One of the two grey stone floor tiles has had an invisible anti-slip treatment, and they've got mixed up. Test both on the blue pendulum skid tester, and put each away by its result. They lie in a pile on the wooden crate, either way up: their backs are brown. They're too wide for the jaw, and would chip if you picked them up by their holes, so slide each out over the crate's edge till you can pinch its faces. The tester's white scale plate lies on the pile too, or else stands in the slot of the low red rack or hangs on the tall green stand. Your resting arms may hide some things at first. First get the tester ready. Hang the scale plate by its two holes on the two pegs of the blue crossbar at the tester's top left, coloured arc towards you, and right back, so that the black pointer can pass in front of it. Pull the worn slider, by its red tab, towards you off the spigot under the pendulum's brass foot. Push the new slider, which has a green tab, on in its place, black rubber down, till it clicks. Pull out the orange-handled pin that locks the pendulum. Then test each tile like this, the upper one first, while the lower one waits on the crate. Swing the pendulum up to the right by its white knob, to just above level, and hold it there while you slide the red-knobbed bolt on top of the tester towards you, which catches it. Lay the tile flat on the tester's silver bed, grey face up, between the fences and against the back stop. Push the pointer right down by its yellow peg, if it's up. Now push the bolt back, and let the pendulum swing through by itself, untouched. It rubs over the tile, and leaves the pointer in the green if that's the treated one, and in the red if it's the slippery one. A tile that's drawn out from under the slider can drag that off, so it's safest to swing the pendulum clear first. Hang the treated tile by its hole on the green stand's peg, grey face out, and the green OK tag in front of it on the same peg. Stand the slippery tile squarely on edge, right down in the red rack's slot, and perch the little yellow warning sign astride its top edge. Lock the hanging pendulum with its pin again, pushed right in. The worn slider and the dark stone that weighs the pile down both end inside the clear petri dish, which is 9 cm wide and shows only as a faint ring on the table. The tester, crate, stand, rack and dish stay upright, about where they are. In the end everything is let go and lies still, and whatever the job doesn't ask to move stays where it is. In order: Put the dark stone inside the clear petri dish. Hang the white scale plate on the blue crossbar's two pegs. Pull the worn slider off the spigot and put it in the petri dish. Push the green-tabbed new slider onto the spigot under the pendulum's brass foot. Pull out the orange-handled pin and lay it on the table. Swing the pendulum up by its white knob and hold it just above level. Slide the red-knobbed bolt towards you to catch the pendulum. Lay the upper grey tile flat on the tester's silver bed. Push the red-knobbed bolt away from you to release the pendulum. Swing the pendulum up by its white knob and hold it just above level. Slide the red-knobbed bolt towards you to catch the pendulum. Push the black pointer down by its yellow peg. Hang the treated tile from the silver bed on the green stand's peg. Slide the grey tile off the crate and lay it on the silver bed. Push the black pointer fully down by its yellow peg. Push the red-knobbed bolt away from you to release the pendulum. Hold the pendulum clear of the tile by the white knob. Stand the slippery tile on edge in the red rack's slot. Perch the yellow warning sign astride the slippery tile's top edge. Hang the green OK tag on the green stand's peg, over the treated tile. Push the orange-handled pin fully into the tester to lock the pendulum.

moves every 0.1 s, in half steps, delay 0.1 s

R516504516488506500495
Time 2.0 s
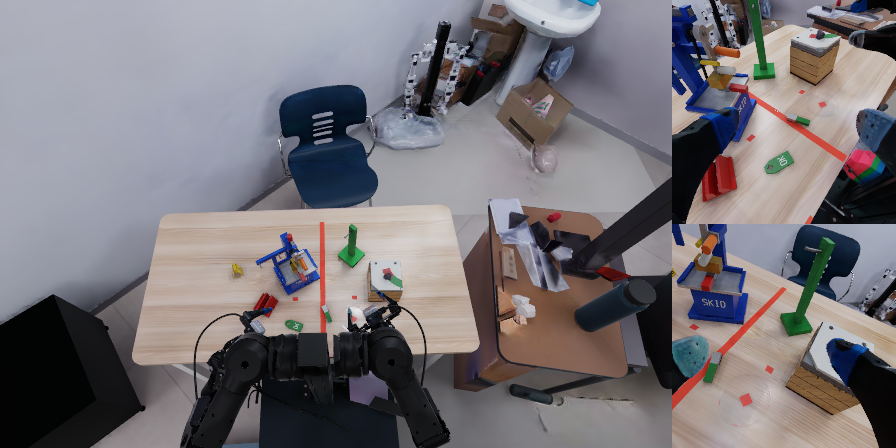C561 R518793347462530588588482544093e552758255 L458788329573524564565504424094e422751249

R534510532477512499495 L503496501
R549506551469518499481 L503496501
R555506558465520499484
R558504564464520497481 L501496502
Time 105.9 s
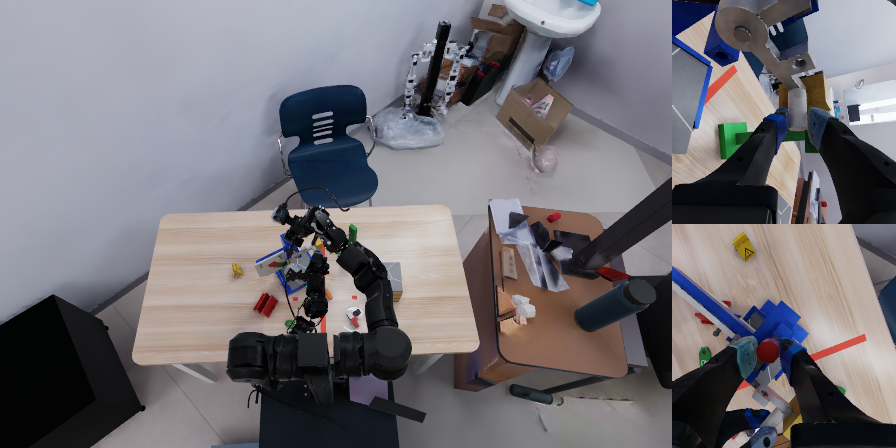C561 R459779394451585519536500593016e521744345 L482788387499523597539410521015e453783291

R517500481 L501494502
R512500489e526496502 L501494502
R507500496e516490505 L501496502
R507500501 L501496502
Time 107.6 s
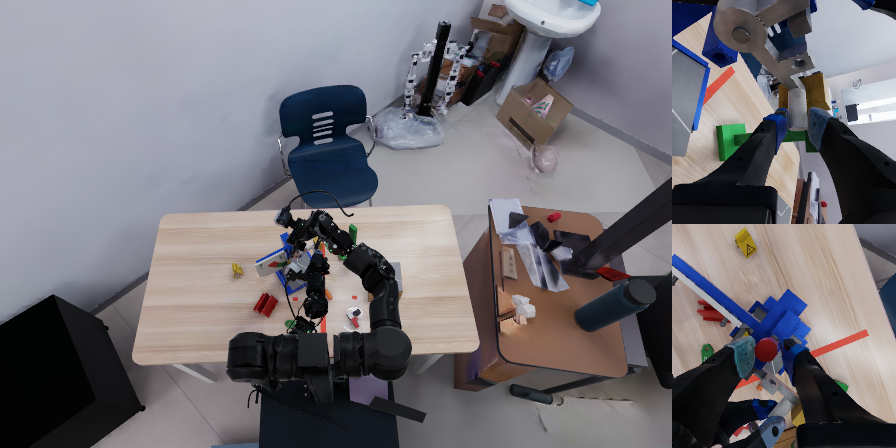C561 R462778392452585521538498593028e526744346 L482789387500521598539410519017e453783291

R493504492e504492503 L499508498500500500512
R493504492e504492503 L497510499496498500507
R495504496 L496516497494498501500
R494504494 L495516496494498501500
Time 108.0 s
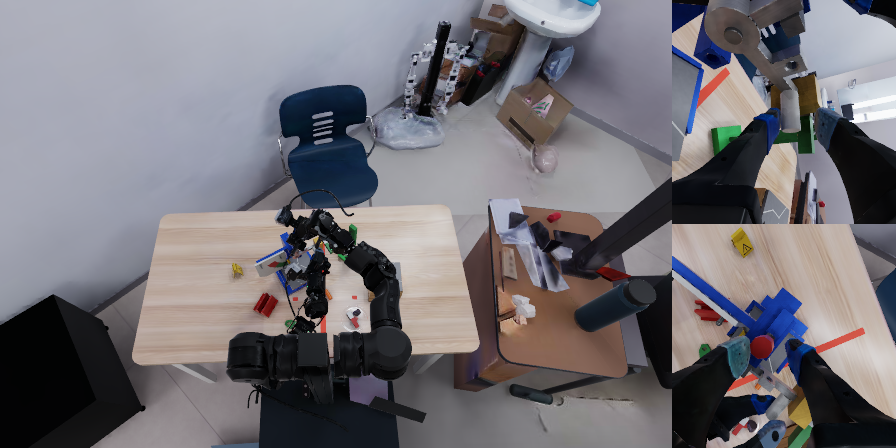C561 R462778392453586520538499593028e526743346 L482788388500518598540410517027e453783291

R494504494 L497516495493498499500
R495502496 L496510472493498499500
L497506449493500499500
L485510440
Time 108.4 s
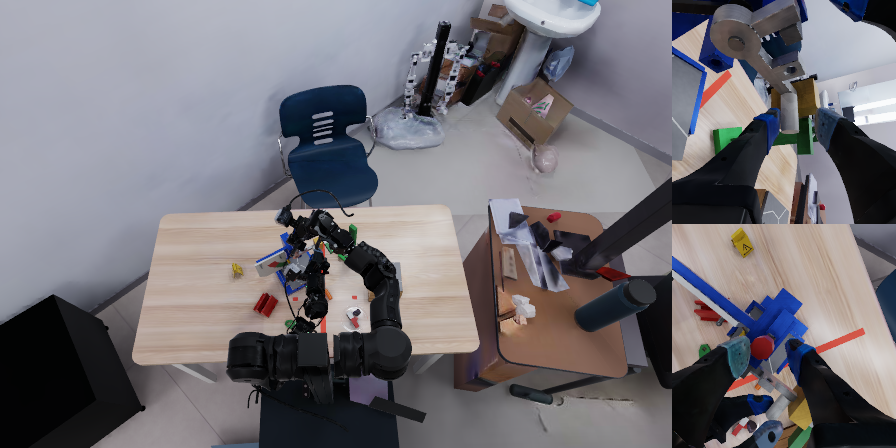C561 R461778392452586520537499593028e526743346 L481786383499518598539409517027e451783287

L471520443496502500495
L439536447494500501479
L423542449491500500481
Re506488503 L418544456489498501486
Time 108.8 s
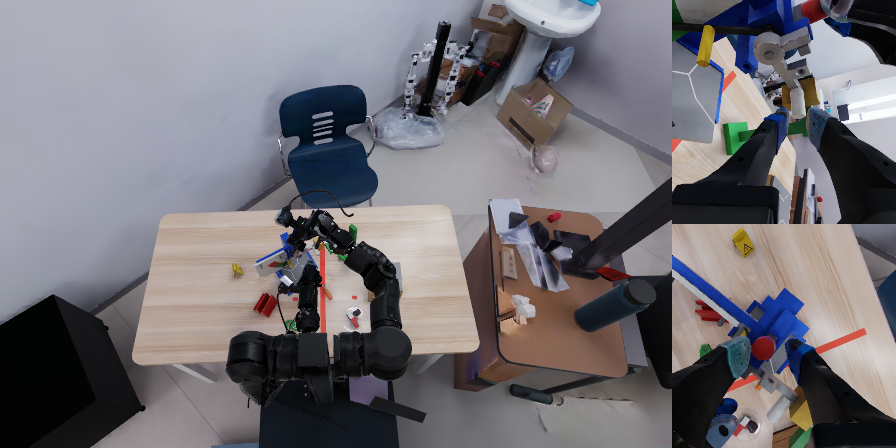C561 R461778392452586520537499593028e526743346 L472788375500517599539409515004e444781279

Re506488503 L428538462491500500500
R506498506 L443532488493500499500
R505498504 L452528513492500502500e508498489
L465520531494500501500e526508506
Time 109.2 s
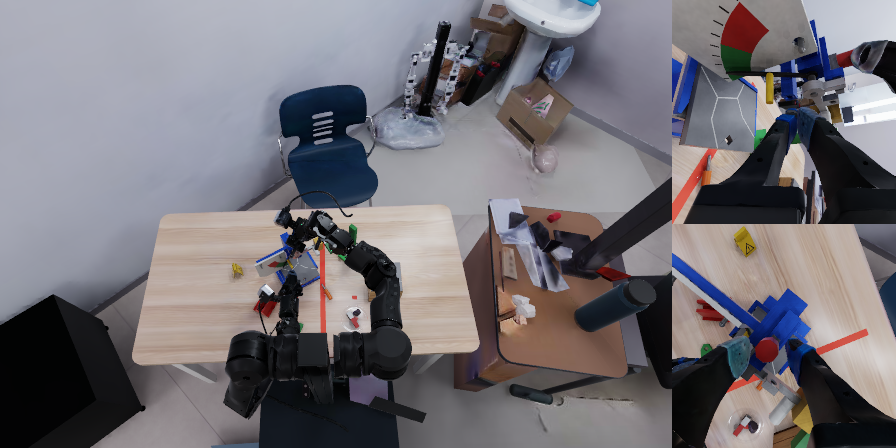C561 R461779391452586520537499593028e527742346 L461791373501517599540409515000e437779274

L465520536493496499500
L484528525493498499500
L502538512493500499500
L514548504492500498500e530506504
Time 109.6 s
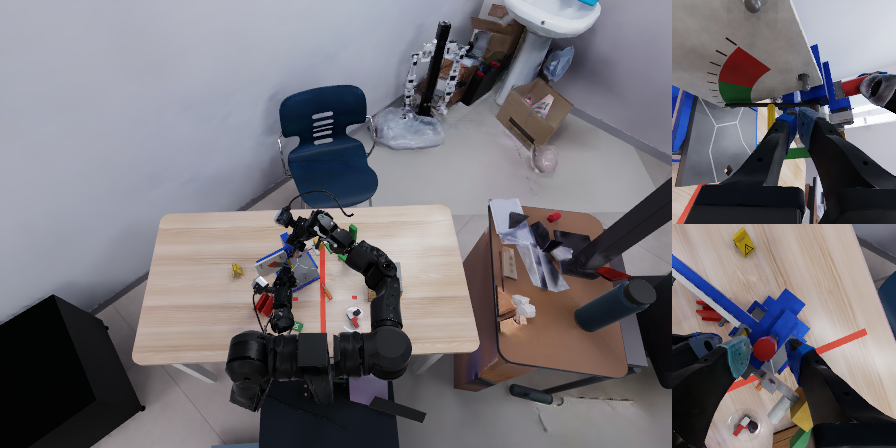C561 R461779392452586520537499593028e527742346 L458793379500517599540410515000e441781277

L516544505492500498500e532506505
L516540505492498498500
L512534505493498499500
L509528500493500499500
